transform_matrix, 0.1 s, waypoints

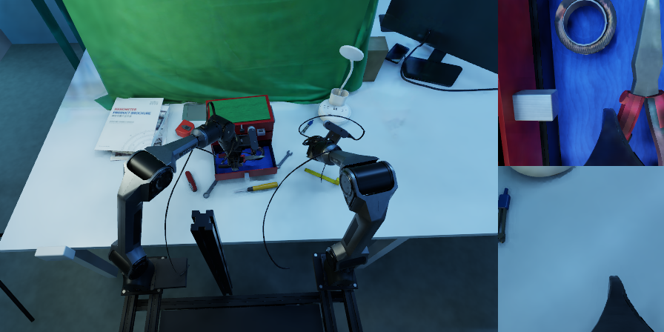R 389 -334 83, 50 -44 -75, -66 -75 0, 38. L 367 -1 76, 15 -21 -96, -99 -9 -14, 41. Camera -199 -25 914, 54 -1 -84, -2 -100 0
right matrix: 0.568 -0.656 0.497 0.389 -0.490 -0.755 -0.436 -0.334 0.661 0.004 -0.750 0.083; gripper: 0.038
left matrix: 0.055 -0.986 0.155 0.367 -0.973 -0.088 -0.213 -0.001 0.224 -0.139 -0.965 0.076; gripper: 0.041

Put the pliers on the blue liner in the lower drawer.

right matrix: 0.567 -0.657 0.497 0.389 -0.493 -0.754 -0.435 -0.334 0.660 0.002 -0.751 0.084; gripper: 0.036
left matrix: 0.060 -0.988 0.144 0.368 -0.975 -0.089 -0.206 0.001 0.216 -0.128 -0.968 0.046; gripper: 0.000
